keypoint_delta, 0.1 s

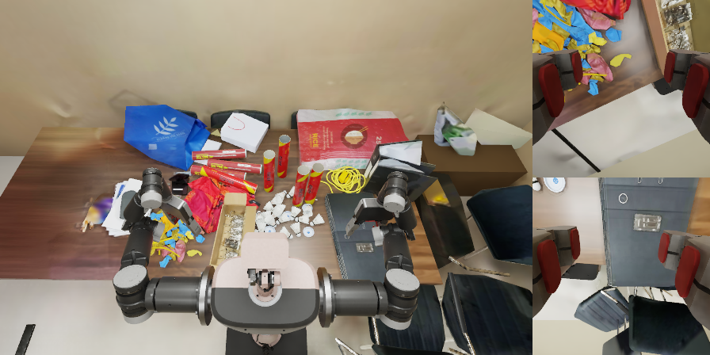R 429 1192 486, 0 100 -3, 100 0 0, 104. L -363 1188 508, 3 100 -1, 87 -3 -50, 106. Camera 1462, 0 84 55, 100 0 0

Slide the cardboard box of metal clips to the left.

R500500500496500500505500500 L537513498475498462526502525
